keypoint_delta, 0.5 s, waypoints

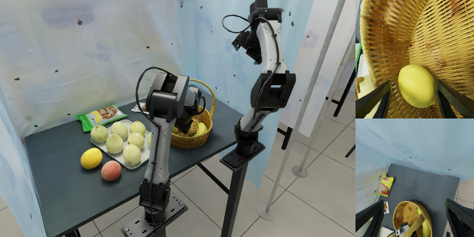R 284 350 949, 4 74 67, 74 43 -51, 91. L -24 661 878, -40 79 47, 82 54 -20, 67. Camera 719, 0 58 82, 100 1 0

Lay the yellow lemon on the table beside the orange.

R500500500497498502503502498 L499513499498500498505506497
